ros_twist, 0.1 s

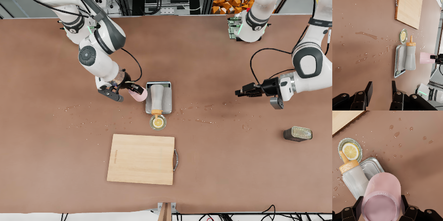R 446 -144 159, -4 30 -95, -49 -84 -24, 64. L 479 353 189, -5 -81 -59, 4 -59 80, 35. Camera 853 25 1063, -32 -2 -95, 0 100 -2

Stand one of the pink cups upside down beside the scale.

right_twist: {linear: {x: -0.188, y: -0.180, z: -0.058}, angular: {x: -0.41, y: 0.00, z: -0.01}}
right_gripper: {position: 0.023}
left_twist: {linear: {x: -0.103, y: 0.249, z: -0.018}, angular: {x: 0.64, y: 0.08, z: -0.07}}
left_gripper: {position: 0.035}
